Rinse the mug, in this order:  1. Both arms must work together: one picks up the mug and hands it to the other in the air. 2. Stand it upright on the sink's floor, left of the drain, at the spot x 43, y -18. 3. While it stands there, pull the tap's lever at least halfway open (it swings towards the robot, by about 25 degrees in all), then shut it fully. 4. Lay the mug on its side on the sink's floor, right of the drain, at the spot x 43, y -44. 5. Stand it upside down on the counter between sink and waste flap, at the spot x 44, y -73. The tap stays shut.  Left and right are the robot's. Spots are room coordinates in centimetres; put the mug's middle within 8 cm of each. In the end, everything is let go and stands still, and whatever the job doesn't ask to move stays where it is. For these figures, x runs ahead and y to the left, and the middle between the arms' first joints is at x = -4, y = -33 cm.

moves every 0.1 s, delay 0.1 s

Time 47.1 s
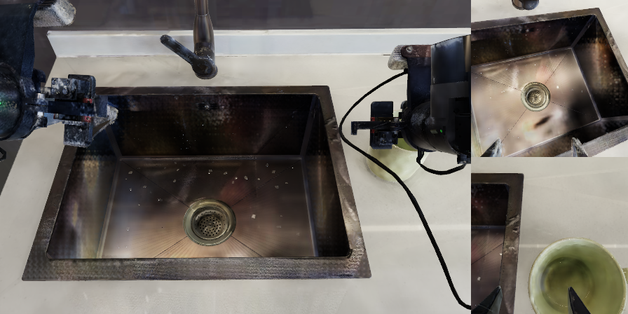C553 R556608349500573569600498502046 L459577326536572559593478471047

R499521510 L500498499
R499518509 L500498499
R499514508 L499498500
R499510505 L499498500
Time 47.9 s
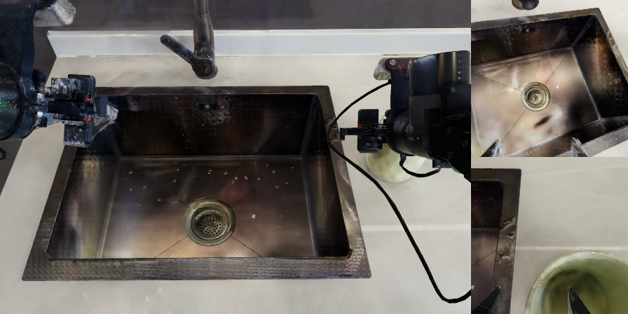C553 R555617354500573569600498502046 L459577326536572559593478471047

R499510504 L500498499
R499508503 L500498499
R499506501 L499498500
R499504500 L499498500
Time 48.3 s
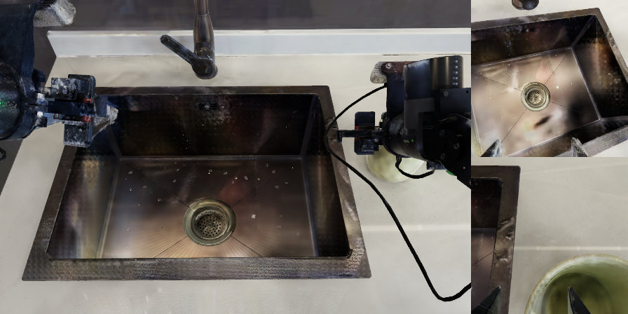C553 R555619355501573569600498502046 L459577326536572559593478471047

R500503500 L499498499
R500503500 L500498499
R500503500
R499503500 L499498500
R499503500
R500503500 L499498500
R500503500 L500498499
R499503500 L500498499
R499503500
R500503500
R500503500
R499503500500500500460
R499503500500500500460
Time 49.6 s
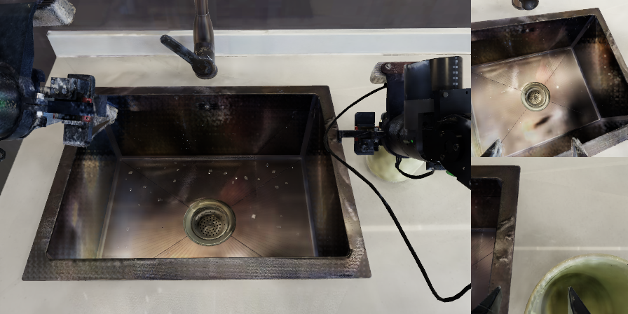C553 R555619355500573569600498501039 L459577326536572559593478471047

R500503500500500500468
R500504499499500501487
R500504499499500500488
R499504499499499500488
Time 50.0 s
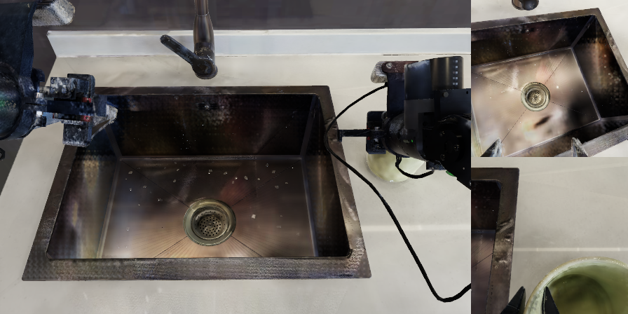C553 R555619355501572569600498501012 L459577326536572559593478471047

R499504499
R500496499
R499487499
R497474499500499499490
R495461500503498498490
R496463503505499498490
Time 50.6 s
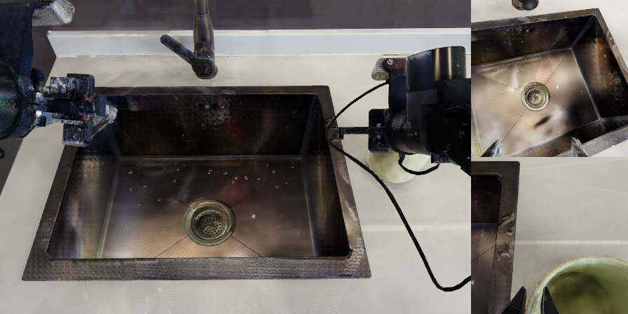C553 R555616354501575566600498502012 L459577325536572559593478471047

R489470501507496493490
R482479497507493489490
R471485494509490485490
R468489494512489483490
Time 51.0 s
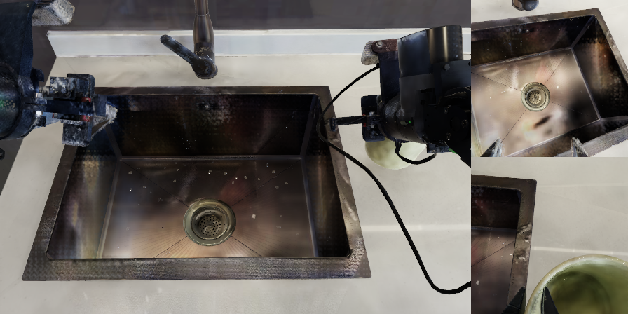C553 R549608352502572570599490508012 L459577325536572559593478471047

R468492495513489481490
R469490497514489481490
R470487498515490482490
R470487497514490482490
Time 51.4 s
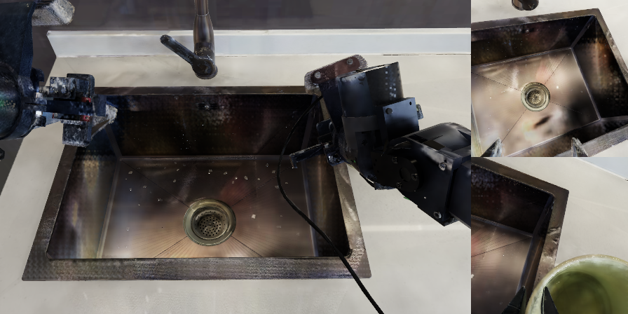C553 R535610348503564577592468523012 L459577325536572559593478471047

R469488496514490482490
R469488496514490482490
R469488496514490482490
R469489497514490482490
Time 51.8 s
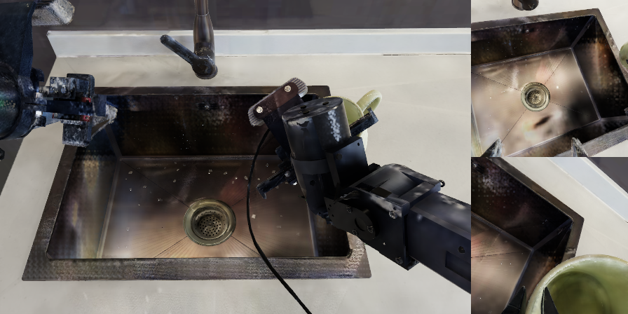C553 R522609344501553585578447532012 L459577325536572559593478471047

R468491496514490482490
R468491495513491482490
R468491495513491482490
R468491495513491483490
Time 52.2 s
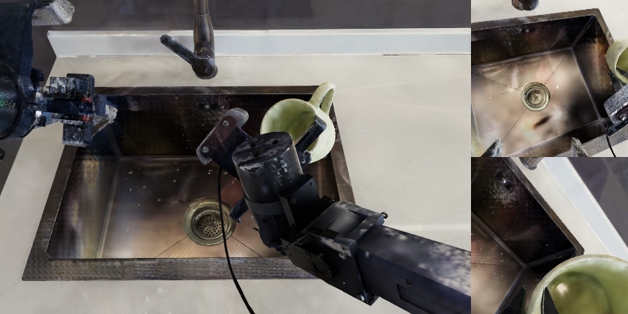C553 R508609340497542591559427535011 L459577325536572559593478471047

R468491494513491483490
R468491494513490483490
R467491494513490483490
R467491493513491483490
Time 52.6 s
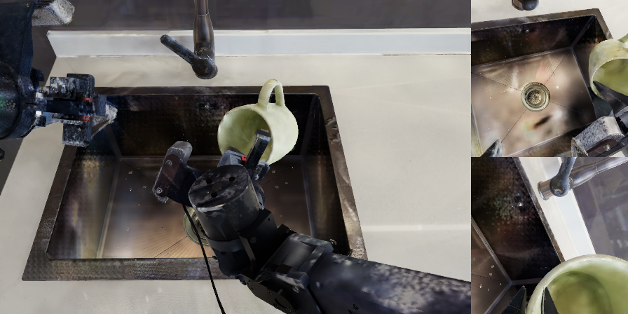C553 R495610337490532594536413533011 L459577325536572559593478471047

R467491493513491484490
R466489493513490485490
R467487494513490486490
R468487494512491486490
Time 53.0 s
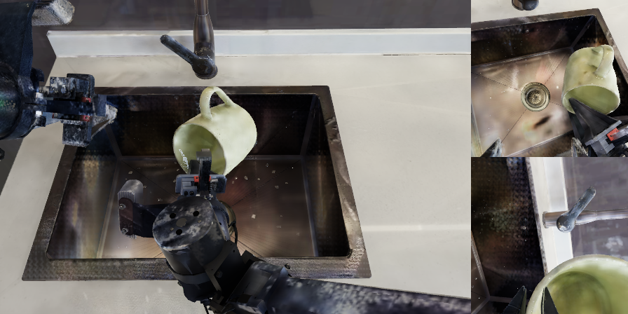C553 R482612332481524595510404526011 L459577325536572559593478471047

R481487497509495492490
R489487499507498497490 L508500506497501499500
R493487501506499499490 L514499510494503499500
R494488502505499499490 L517502511492504499500
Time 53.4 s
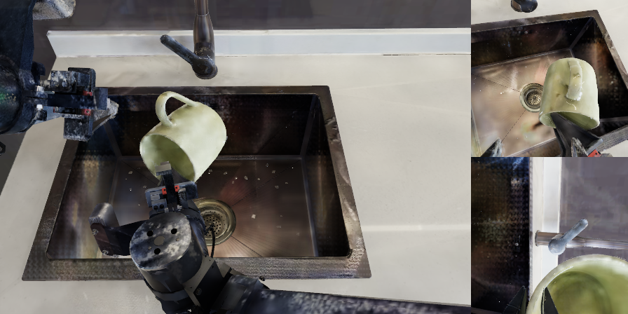C553 R474611330475520595496402520011 L460576327537573558593477470047

R495489501504499500490 L510505505494503500500
R496488501504500502490 L508504504495502500500
R497489501504500503490 L509502505495502500500
R498489501504500503490 L509503505495502500500
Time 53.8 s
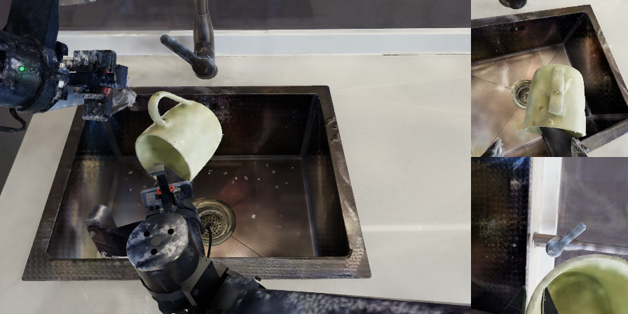C553 R473611330475519595493402518011 L464576330539576552591474469047

R499488501503500503490 L508505503495502500500
R499489501503500503490 L507503503496502500500
R499490501503500503490 L508503503496502500500
R499490501503500503490 L508503503496502500500
